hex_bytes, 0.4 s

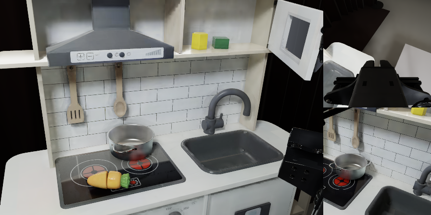R 374 149 562, 52 61 60, 76 -1 -65, 8. Camera 410, 1 38 92, 100 -3 0

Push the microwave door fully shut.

79767B71A9B484A6CEDF8
